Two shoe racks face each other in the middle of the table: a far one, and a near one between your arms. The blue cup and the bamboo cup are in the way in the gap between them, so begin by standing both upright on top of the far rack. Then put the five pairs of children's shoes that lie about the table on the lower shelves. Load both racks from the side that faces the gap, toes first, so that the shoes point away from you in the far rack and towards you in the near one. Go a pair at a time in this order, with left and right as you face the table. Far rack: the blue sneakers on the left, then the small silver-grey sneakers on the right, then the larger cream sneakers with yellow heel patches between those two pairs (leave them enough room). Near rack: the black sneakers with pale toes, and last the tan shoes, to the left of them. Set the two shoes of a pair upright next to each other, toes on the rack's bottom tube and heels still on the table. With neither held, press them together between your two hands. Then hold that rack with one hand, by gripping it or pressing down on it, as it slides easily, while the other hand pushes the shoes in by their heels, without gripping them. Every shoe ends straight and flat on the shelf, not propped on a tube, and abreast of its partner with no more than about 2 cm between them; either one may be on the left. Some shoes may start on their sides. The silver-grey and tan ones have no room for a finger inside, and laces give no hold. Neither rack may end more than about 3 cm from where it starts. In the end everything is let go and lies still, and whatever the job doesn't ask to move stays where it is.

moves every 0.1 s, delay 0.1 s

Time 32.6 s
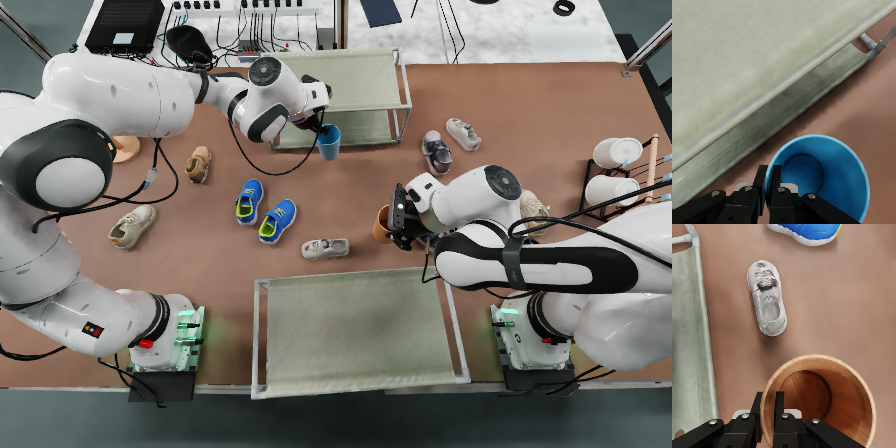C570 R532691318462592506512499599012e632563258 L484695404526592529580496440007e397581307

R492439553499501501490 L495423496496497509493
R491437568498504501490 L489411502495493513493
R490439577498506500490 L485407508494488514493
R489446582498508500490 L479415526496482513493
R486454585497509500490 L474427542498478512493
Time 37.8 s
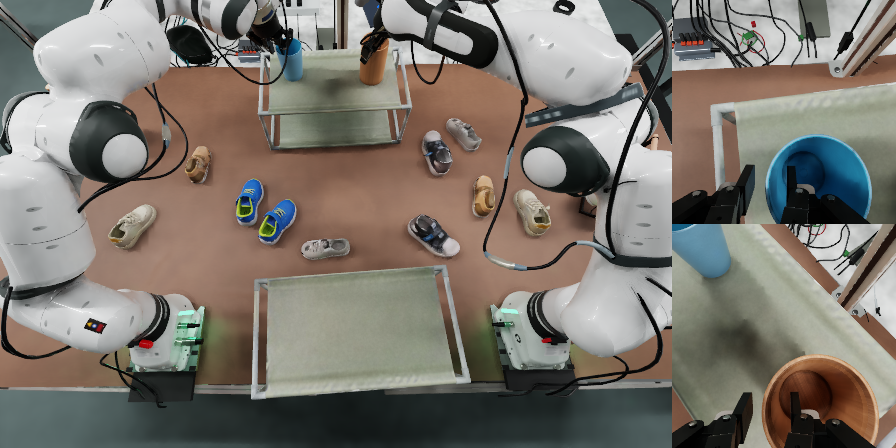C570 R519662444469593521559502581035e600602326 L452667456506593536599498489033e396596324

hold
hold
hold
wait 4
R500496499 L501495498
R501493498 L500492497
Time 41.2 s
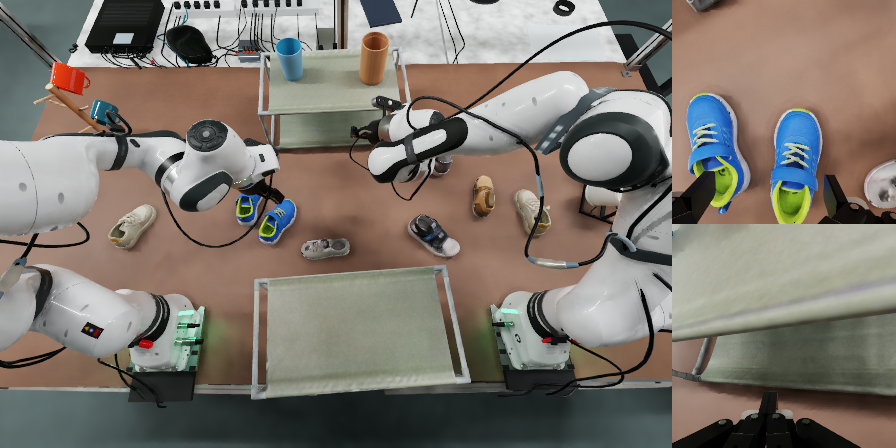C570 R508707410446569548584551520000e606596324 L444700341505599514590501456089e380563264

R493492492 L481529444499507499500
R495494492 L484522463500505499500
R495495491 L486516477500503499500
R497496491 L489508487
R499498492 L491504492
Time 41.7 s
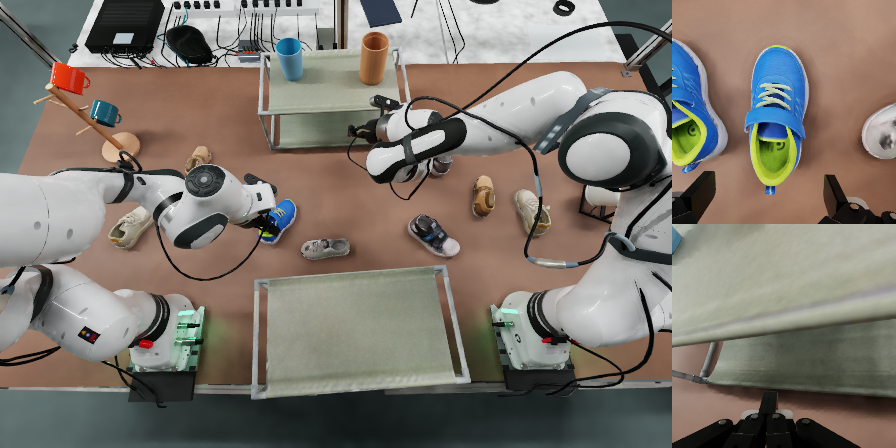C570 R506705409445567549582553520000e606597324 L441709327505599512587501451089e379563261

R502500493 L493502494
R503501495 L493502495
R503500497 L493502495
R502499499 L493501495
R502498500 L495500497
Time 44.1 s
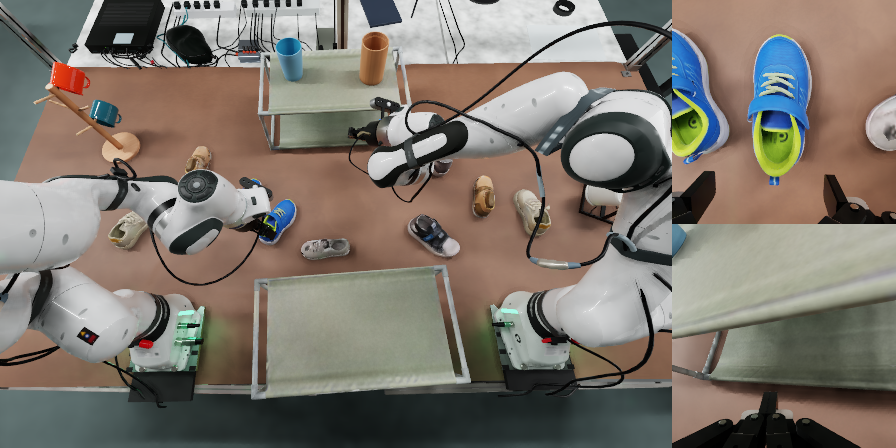C570 R507705408445568549583552521000e606596324 L439710326507599512587500450089e379563261

L506543505
L508547503
L512544501497500498500
L515538502496499497500
L517532503496499496500
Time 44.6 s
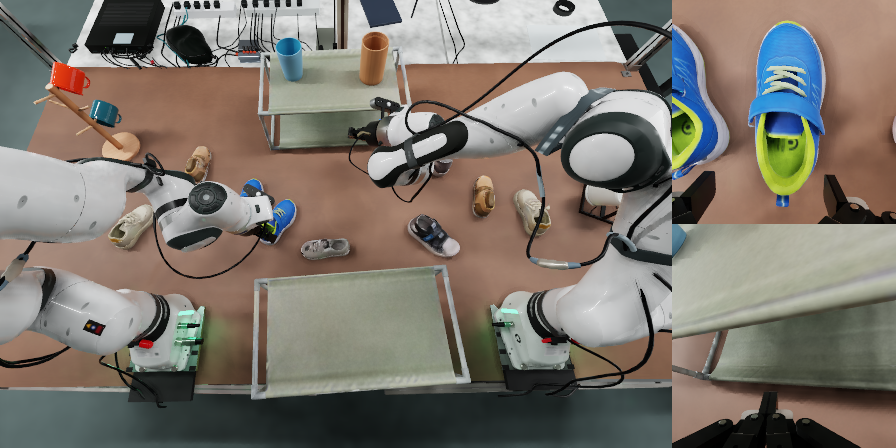C570 R507705408445568549583552521000e606596324 L437722327504599515586504449089e385564274

L515528503497499496500
L513521502497499497500
L513516498497499497500
L513512496497500497500
L512509496498500497500
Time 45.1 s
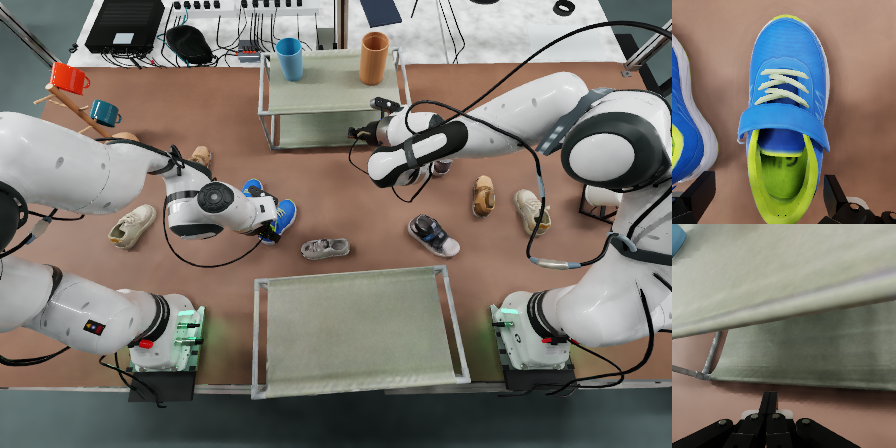C570 R506705408445568549583552521000e606596324 L439727329505599513586503450089e387567285

L511508496499500497460
L510508496498500497460
L509508496498499498460
L506507497498500499460
L504505498499500499460
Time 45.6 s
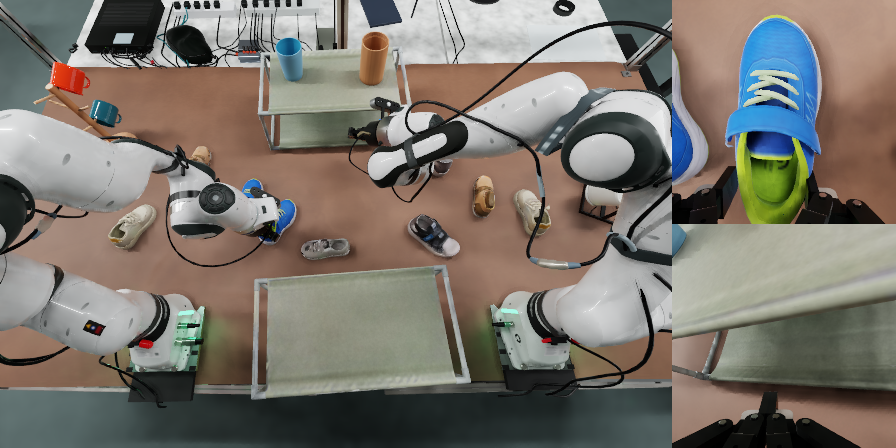C570 R506705408445568549583552521000e606596324 L440728328507599513586501450051e388567287

L501501498499500499460e500501502
L501501498499500500460
L501501498499500500460
L501501498
L501501498
L501501498
L501501498
L502496498
L502491499
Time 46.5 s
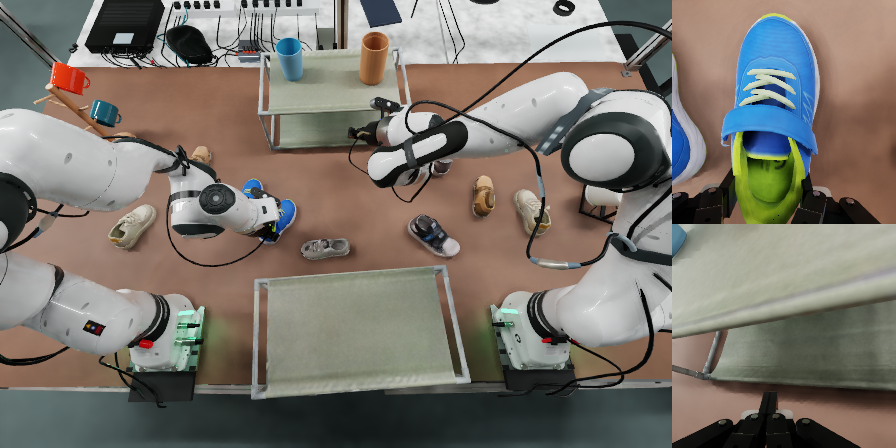C570 R506705408445568549583552521000e606596324 L440728328507599513586501450050e388568287

L503483500
L502475502
L498465506
L494456511503501502490
L491456511505502503490
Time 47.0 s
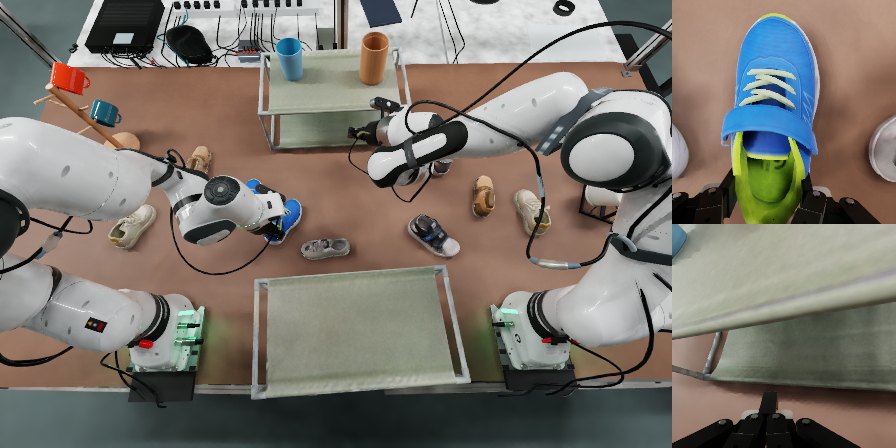C570 R506704408445567549583552521000e606596324 L446723328509599508587496451050e388566282

L492459509505502503490
L492470503504501502490
L493480500502501501490
L492487498
L490491497
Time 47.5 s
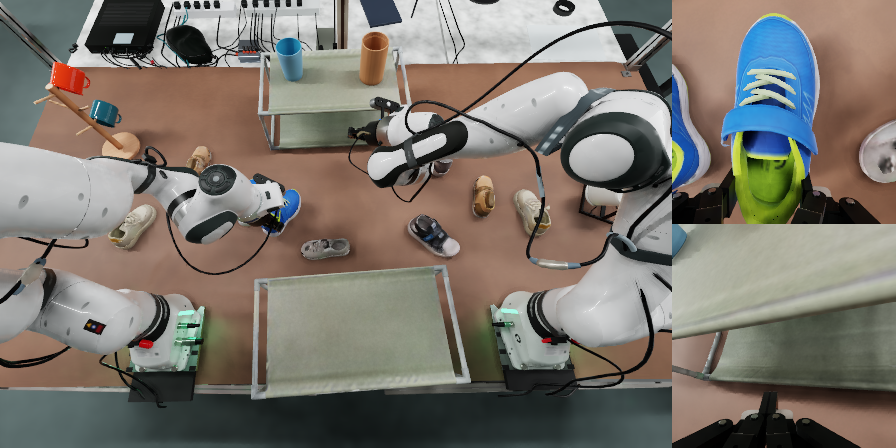C570 R506704408445567549583552521000e606596324 L446715331508599511587498451050e386564272

L490491497
L490491497
L491491498
L493491499
L494492500
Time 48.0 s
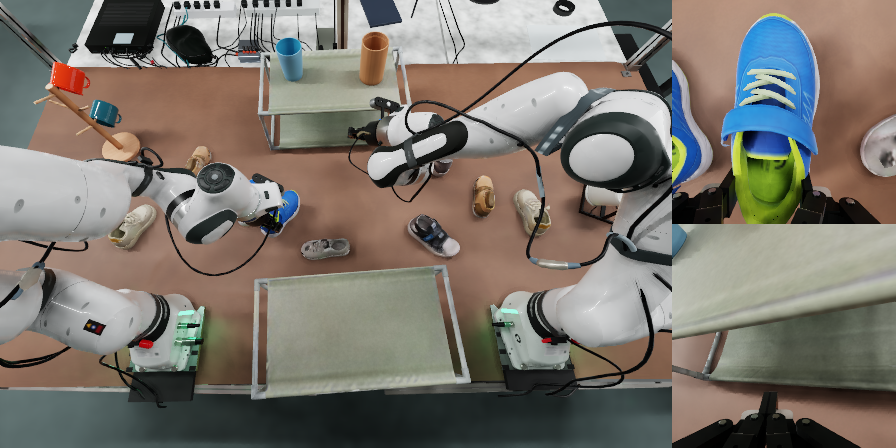C570 R506704408445567549583552521000e606596324 L445715330508599510587498450050e385564271

L497494500
L499497500
hold
L502502500
L502503500
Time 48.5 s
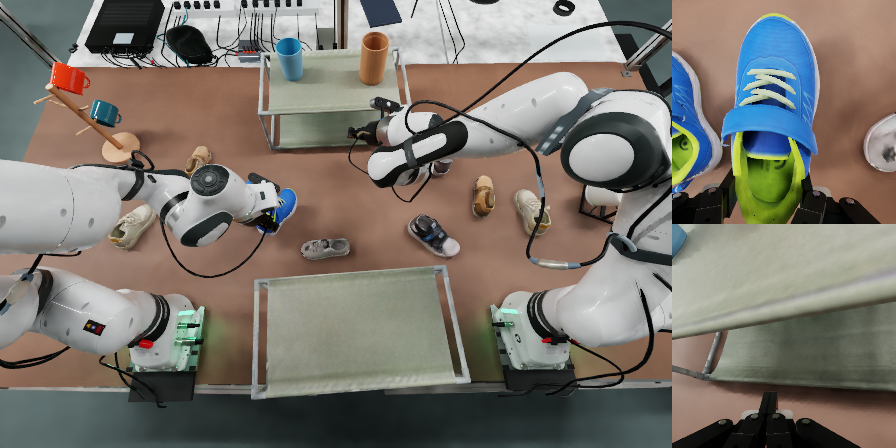C570 R506704408445567549583552521000e606596324 L443712330507599513587500450050e384563266

L502503501
L502503501
L502503501
L502503501
L502503501
L502503501
L503501505500498500490
L505500510500497500490
L510500525502493500490
L514501539503489500490
L522505558503484500490
L529509572503481500490
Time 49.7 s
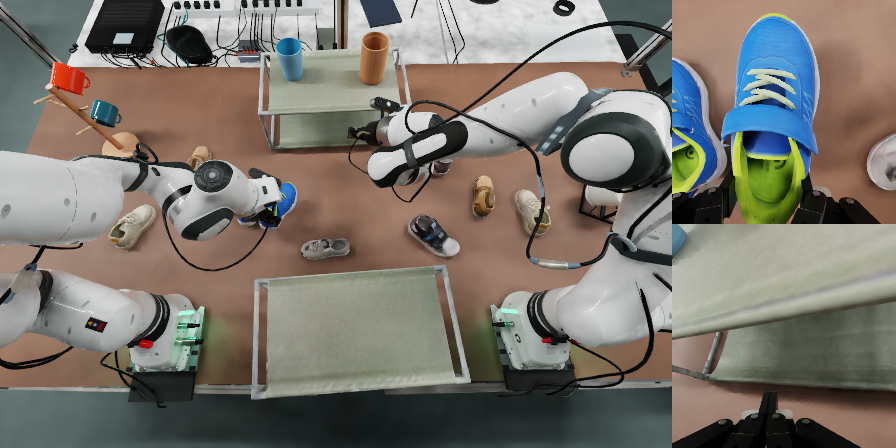C570 R506704408445567549583552521000e606596324 L445711338506598517590502457050e385565273

L537515583503478499490
L543520590503477498490
L546525592503476498490
L548528592504476498490
L547528582505478499490
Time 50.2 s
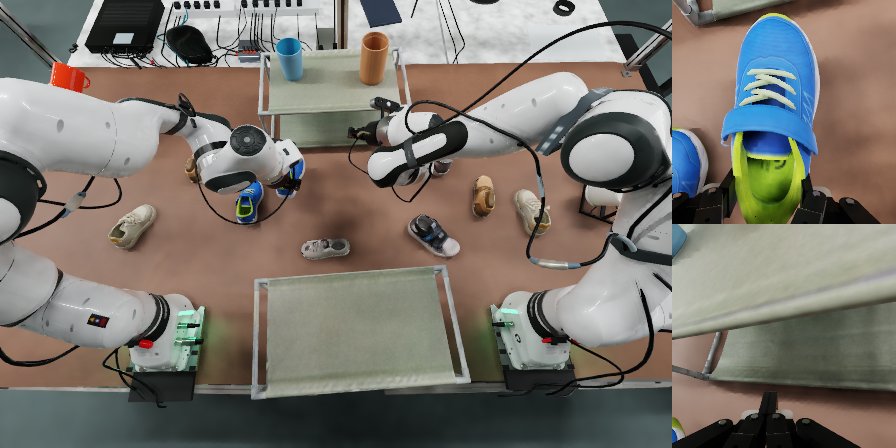C570 R506704408445567549583552521000e606596324 L458714368503597522599501485050e390573296

L545526573505479499490
L535522557506482500490
L526518546506485500490
L514517533505490501490
L506517523505494502490
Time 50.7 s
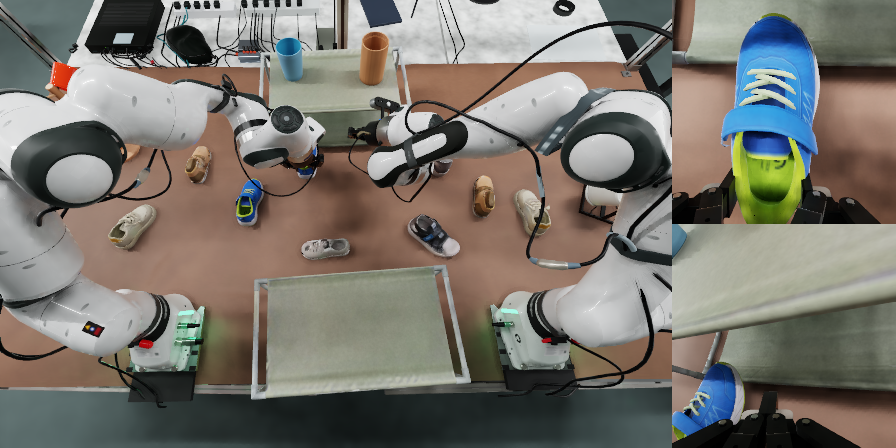C570 R506704408445567549583552521000e606596324 L470722386501597525600498505050e399585312

L500516517504497502490
L499514514504498502490
L499509512504499502490
L500505511504499501490
L501502510504499501490
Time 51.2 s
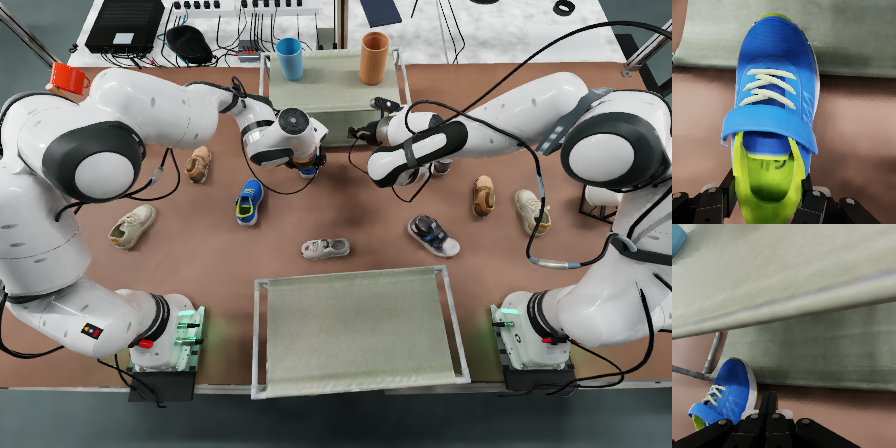C570 R506704408445567549583552521000e606596324 L471727389499597525600499509050e402589315

L501501509504499501490
L501501509504499501490
L501501509504499501490
L501501507503500501490
L501502505
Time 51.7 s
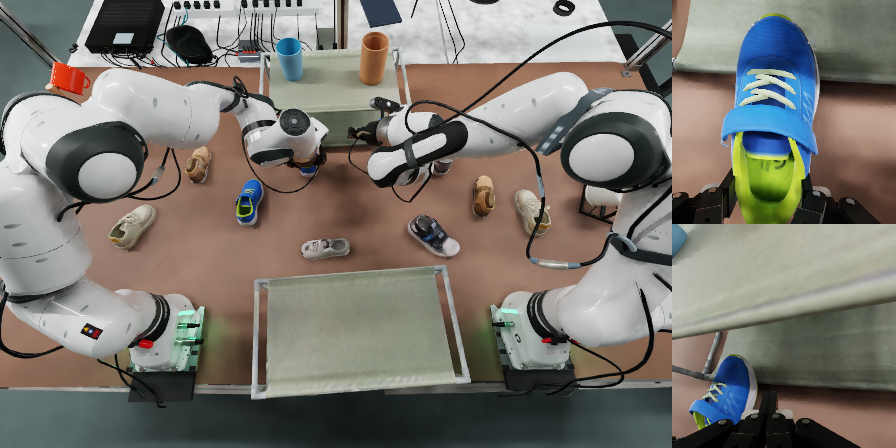C570 R506704408445567549583552521000e606596324 L471727390498596527600499509050e402589315

L500502503
L500501501
hold
hold
hold
L500500500500500500517
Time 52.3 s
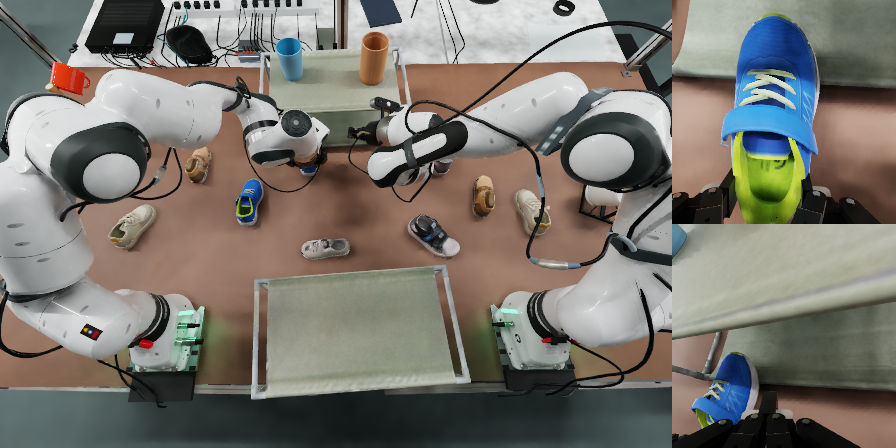C570 R506704408445567549583552521000e606596324 L471727391498596528600500509050e403590316

L500500500500500500517
L500500500500500500517
L500500500500500500513
hold
hold
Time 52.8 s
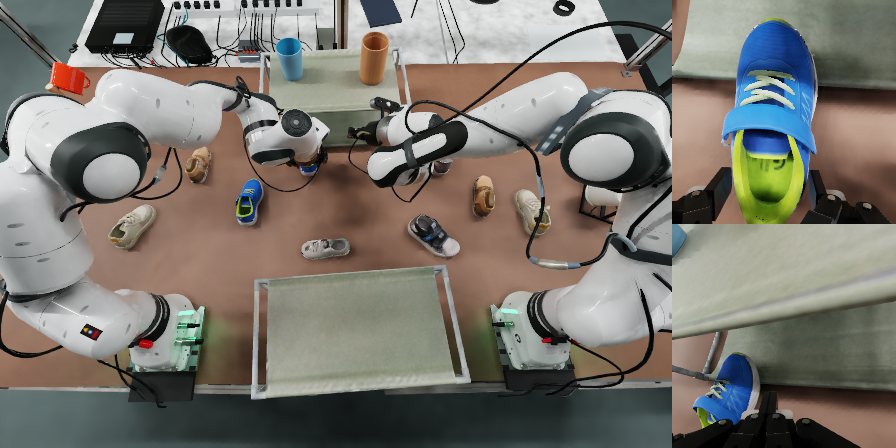C570 R506705408445567549583552521000e606596324 L471727391498596528600500509067e403589315

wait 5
L499495498
L500490496
L500476492
L500461488
L493447483
L484438478
L464443467499501501500
L447452459500503501500
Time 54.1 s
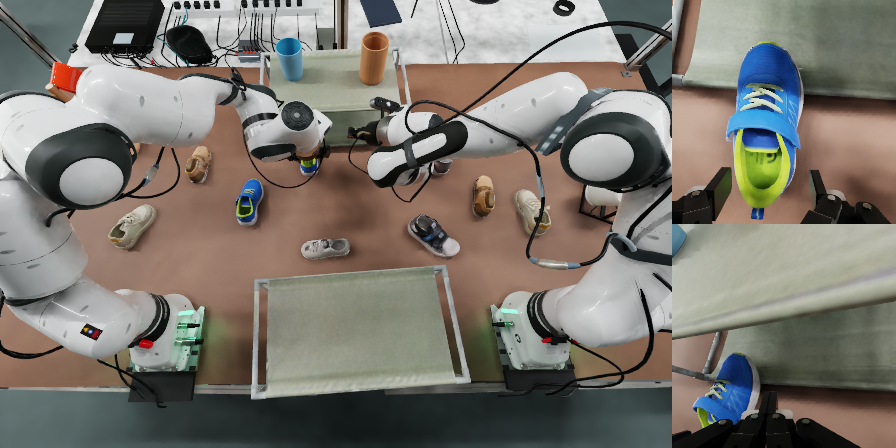C570 R506705408445567549583552521000e606596324 L473714390499595532600498510067e399583309

L430467445502505501522
L421478434504507500522
L416488426506508501522
L414493422508508501510
L419496422508506501500
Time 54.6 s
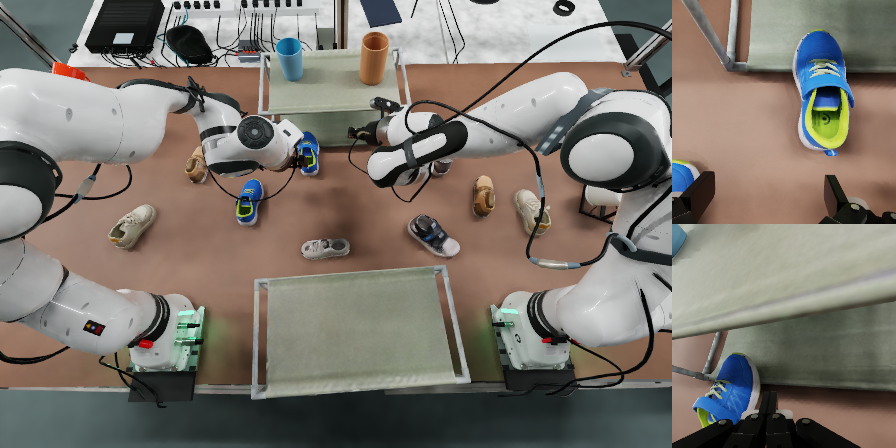C570 R506705408445567549583552521000e606596324 L451708373501593538600499501089e389570292

L426496424508506500500
L434497430508505500500
L439497436508504500500
L447498445507503501500
L454499452507502501500
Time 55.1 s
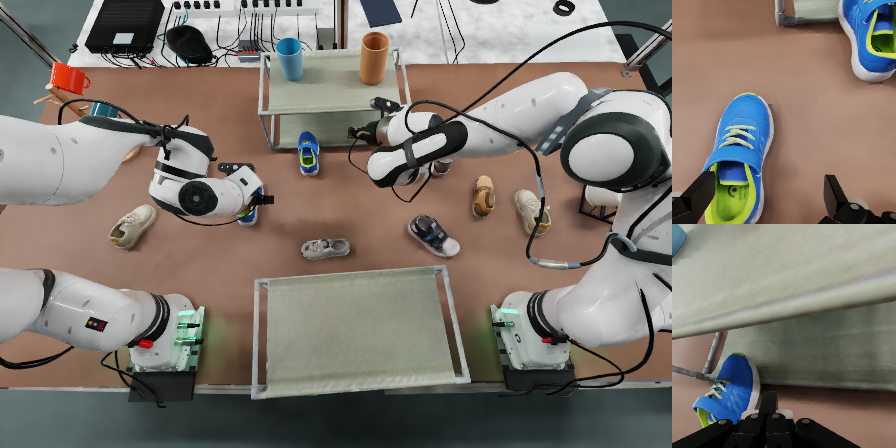C570 R506705408445567549583552521000e606596324 L431711350504590544600499493089e381564276

L465498465506502500500
L474497475505501500500
L483495486504500500500
L488493493503500500500
L491492497
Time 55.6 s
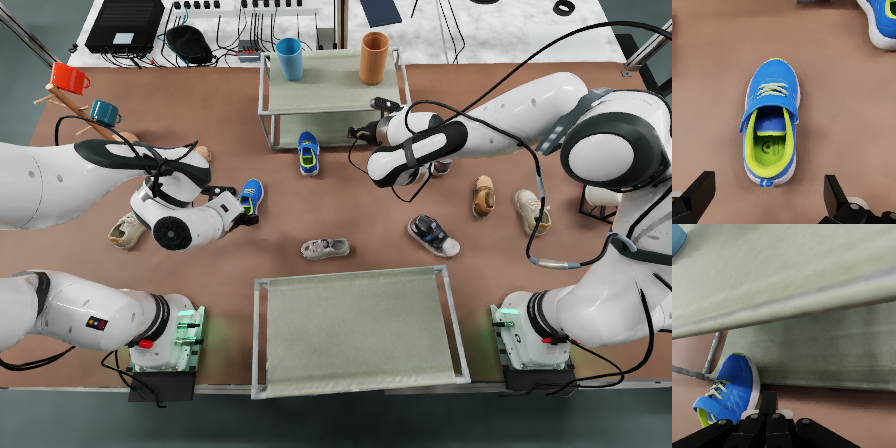C570 R506705408445567549583552521000e606596324 L422713338505588548600500491089e378563268

L492492498
L492492498
L492492498
L493492498
L494492499
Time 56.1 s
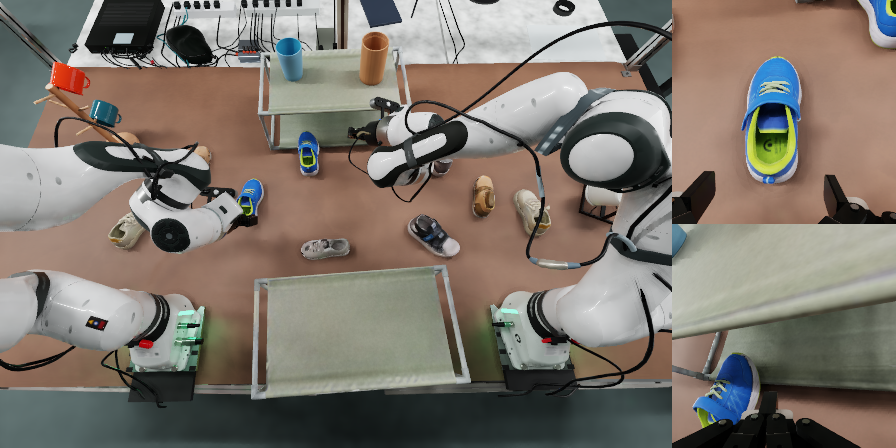C570 R506705408445567549583552521000e606596324 L421713338505587548600500491089e378562266

L496493500
L499496500
hold
L502501500
L502503500
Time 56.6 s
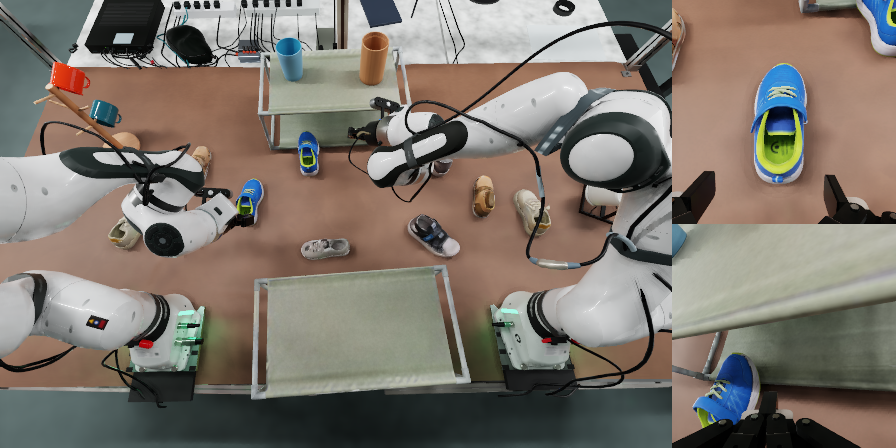C570 R506705408445567549583552521000e606596324 L419711338505586551600500491089e377562262

L502503500
L502503500
L502503501
L501503501
L501503501
L501503501
L502503501
L502508504
L502513507
L502527515
L502539523
